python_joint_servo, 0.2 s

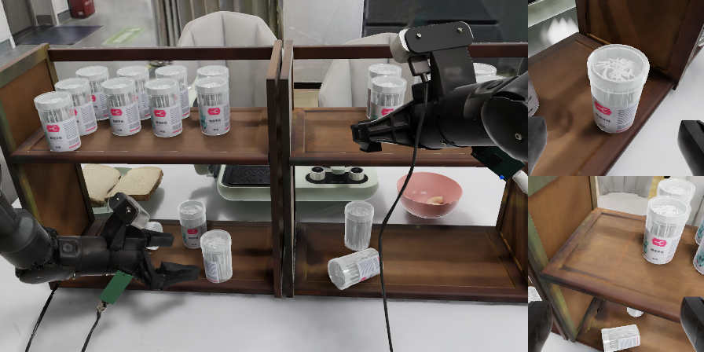R joints 32 60 -65 -21 37 22, 303 -144 356, 84 31 -44, 35 -94 1, 83. L joints 7 105 -40 78 -56 -33, 370 175 90, 54 -72 -43, -80 -60 1, 83. Camera -249 -31 604, 86 8 -50, 7 -100 -3
right.servo_j([0.554, 1.053, -1.140, -0.361, 0.641, 0.380])
right.gripper.move(0.083)
left.servo_j([0.115, 1.828, -0.699, 1.361, -0.982, -0.574])
left.gripper.move(0.083)

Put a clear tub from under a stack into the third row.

right.gripper.move(0.084)
left.servo_j([0.084, 1.851, -0.714, 1.319, -0.970, -0.551])
left.gripper.move(0.084)
